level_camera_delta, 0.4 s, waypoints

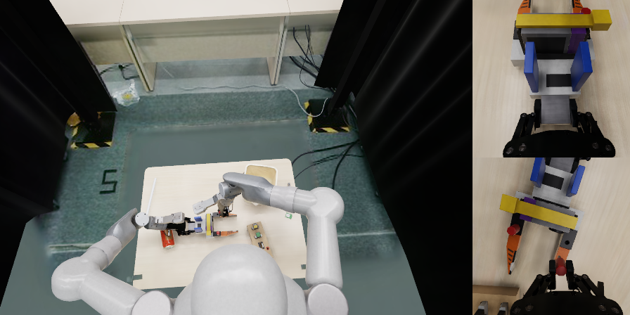R -92 1188 338, -23 97 -10, -36 1 93, 13. L -237 1273 289, 77 63 5, 7 -1 -100, 36. Camera 1299, -1 89 46, 100 2 0

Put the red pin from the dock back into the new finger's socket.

R487510506499503500487 L498500503500499501464
